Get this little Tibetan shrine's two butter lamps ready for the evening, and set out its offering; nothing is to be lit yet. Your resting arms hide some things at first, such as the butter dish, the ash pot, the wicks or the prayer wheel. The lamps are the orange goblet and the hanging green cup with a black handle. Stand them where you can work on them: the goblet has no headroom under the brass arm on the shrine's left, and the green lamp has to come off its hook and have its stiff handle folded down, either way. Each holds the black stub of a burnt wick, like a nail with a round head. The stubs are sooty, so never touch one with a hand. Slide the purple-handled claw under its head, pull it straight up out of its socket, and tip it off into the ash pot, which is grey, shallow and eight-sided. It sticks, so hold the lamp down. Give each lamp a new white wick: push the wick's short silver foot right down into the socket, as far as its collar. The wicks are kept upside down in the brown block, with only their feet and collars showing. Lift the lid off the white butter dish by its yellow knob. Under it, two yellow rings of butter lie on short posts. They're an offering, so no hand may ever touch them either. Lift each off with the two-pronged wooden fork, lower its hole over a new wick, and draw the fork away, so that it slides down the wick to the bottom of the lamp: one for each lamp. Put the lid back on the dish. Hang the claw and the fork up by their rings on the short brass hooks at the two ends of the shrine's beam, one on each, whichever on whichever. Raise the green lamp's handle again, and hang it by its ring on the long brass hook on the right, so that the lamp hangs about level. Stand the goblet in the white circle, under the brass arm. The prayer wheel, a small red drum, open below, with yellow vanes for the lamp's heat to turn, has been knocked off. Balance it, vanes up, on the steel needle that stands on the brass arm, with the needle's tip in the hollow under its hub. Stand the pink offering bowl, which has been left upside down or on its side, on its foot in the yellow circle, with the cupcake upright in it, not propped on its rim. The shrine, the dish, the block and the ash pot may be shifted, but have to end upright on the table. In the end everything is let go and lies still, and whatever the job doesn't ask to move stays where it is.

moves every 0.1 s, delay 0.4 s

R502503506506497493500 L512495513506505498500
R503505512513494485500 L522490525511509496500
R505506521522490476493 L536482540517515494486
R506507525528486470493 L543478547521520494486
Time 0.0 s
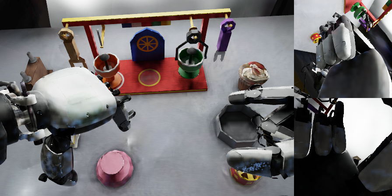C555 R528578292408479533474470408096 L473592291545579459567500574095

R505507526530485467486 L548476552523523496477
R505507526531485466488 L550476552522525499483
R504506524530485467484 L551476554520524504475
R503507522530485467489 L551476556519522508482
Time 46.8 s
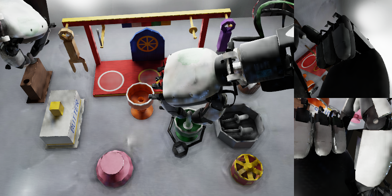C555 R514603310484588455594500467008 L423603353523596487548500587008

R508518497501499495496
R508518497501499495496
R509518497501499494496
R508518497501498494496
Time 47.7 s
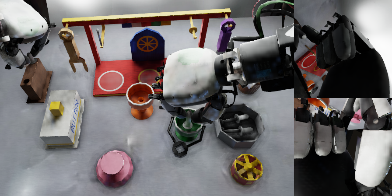C555 R514603310484588455594500467008 L423603353523596487548500587007

R510520497501498494496
R511523497502498493496
R511523497502498493496
R511522497502499493496
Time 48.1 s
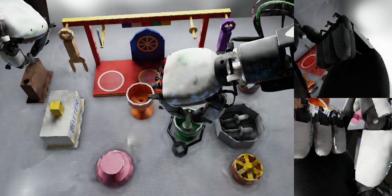C555 R514603310484588456595501467008 L423603353523596487548500587007

R511522497502499493496
R511522496502499493496
R511522496501498493496
R511522496501498493496
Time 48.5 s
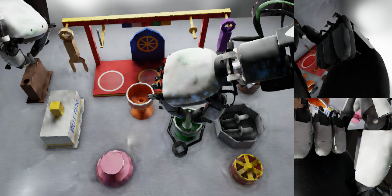C555 R514603310484588456595501468008 L423603353523596487548500587007

R511522497501498493496
R511522496502498493496
R511522496502498493496
R511522496502499493496
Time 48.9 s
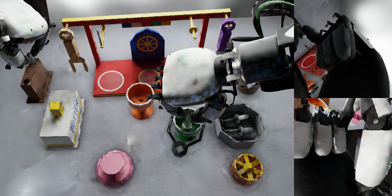C555 R514603310484588456595501468008 L423603353523596487548500587007

R508515498501499495496 L500495500
R504507499500499497496 L500490500
R502503499500500498528 L500479501
R501500500500500499528 L499470501
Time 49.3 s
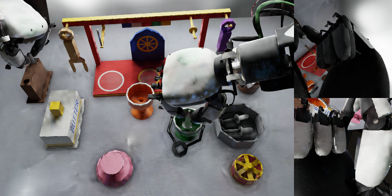C555 R514603310485588456595500468008 L423603353523596487548500587007

R501500500500500500520 L498462503
R500498501500500501514 L497460503
R501497501500500500509 L500465502502499497497
R501496502500500500507 L502471500502499495497
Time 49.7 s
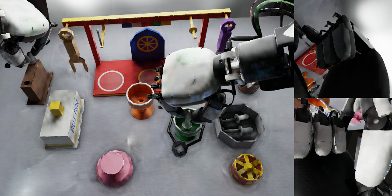C555 R515604310486589456595499468016 L425598352522596485550502587007

R501485503501500500505 L517473491501497484497
R502475504501500500505 L530472482499495475497
R501469506501500501505 L535477476498495470497
R502468508500501503505 L535483475498494469497
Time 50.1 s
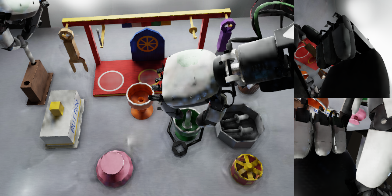C555 R514603310486588455595499468024 L425588352524596486549501587007

R502473508495502508505 L528491475497494472497
R503479507491503512505 L524496475497495475497
R504477511484507523506 L527499474496495473497
R506474515478511532505 L533499472496496469497
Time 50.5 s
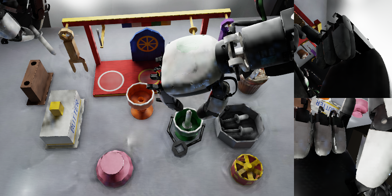C555 R514594311484587454595500467025 L442577345564576487539483591007

R507474517477513539506 L539501469496496467497
R507476518481514543506 L542502468497496465497
R502479514485515544507 L547503466497496464497
R497482509488516544506 L551504465497496463497
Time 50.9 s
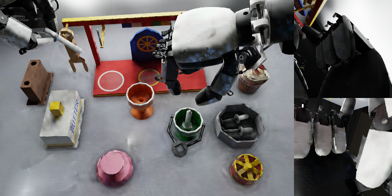C555 R512584313462572442591518462026 L452574338588547492522475594007

R491488501491513537506 L557504463496497463497
R486494495492510529505 L560502462496498463497
R484497491494505517505 L552500468497499471497
R483499489496501509505 L542500474498499479497
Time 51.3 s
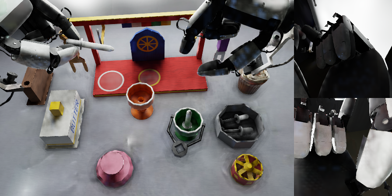C555 R515571322419521445557554438028 L466571328600498501498472596007

R490499493499499504505 L523499486499499489497
R496499497500499502505 L509499495500500496497
hold
L498498502
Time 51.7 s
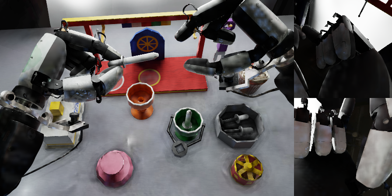C555 R510569320411487455528562427029 L486571315588453507483482597007

L498498502
L498498502
L499499501
L499499501
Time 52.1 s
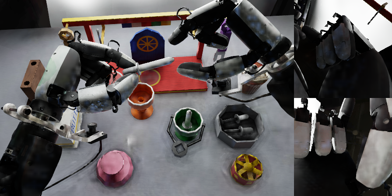C555 R509568320412486455527563427029 L489571314586450507482483597007

hold
R495499495500502501500
R489500490500504502500
R484498487
R482498486
R486497491
R489496494
R494497497500500500468
R497498499500500500468
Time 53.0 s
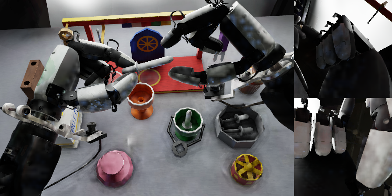C555 R505568317411485458523564427029 L488571314586450507482483597007

R499499500500500500483
hold
hold
hold
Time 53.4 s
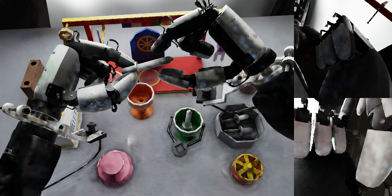C555 R501568315411484458524564427007 L488571314586450507482483597007

L500500500500500500533
L500501500500500500533
L500501500500500500523
L500501500500500500515
L497502500500500499510
L494503499500500499507
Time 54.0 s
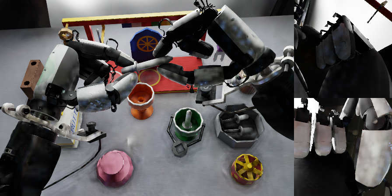C555 R501567315411484458524564427007 L488571314586450507482483597019

L485509499500500500506
L478513498500500501505
L479513500501499503505
L484508500501500504500
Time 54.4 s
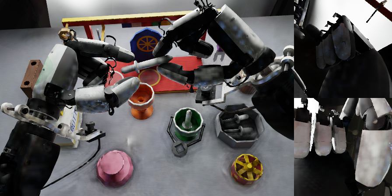C555 R501567315411484458524564427007 L487571314586450507481482597029

L490499504507501510500
L491492509512501517500
R499501500501498498498 L485493518518500527500
R499502501501496497498 L480497523522499535500
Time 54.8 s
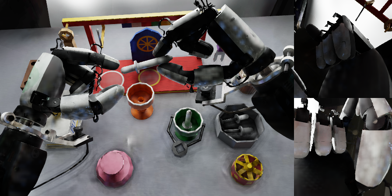C555 R501567315411484458524564427007 L481575314587451507482482597029

R496506505504489487498 L476501526524499539500
R493509510508483479498 L476504525524499540500
R491509515509483472498 L477506523525499539500
R490508518507485469498 L479508521525500539500
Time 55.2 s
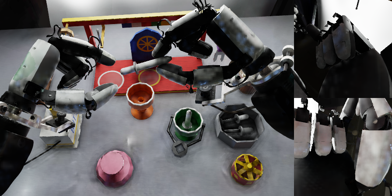C555 R500568314412486455527564428007 L477575318599485497496456590030

R489507519506489466498 L481509520525501538500
R487507519507492464498 L481510519525502537500
R486506518510497464498 L481511519525502537500
R485507517513500465498 L481512518526503537500
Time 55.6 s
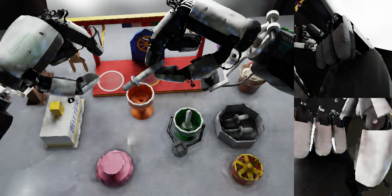C555 R498573316428518433565550443006 L470579326590543502530433568030

R485508514517504468498 L482514517526504537500
R483510512522505470498 L483516517526505536500
R485510508522504479498 L484518517525506536500
R487511505521502486498 L483519517525506536500
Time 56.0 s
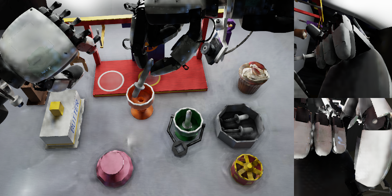C555 R495578321448551431585518450006 L463583332561577521565437543030

R492514502514501492498 L483519515521506531500
R496517500508499496498 L485518513517505526500
R499520499503500498498 L489514513511503517500
R500520499 L493513513505502509500
